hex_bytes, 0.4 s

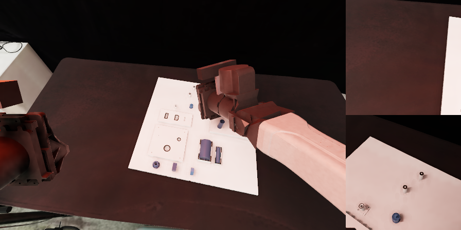R 105 451 308, -27 62 74, 94 -1 35, 28. L -214 306 108, -2 65 76, 100 1 2, 25. Camera 528, 1 85 53, 100 -1 0

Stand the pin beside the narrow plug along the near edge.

8058058017FB8047FD9FB7FE8017FB801808800A89
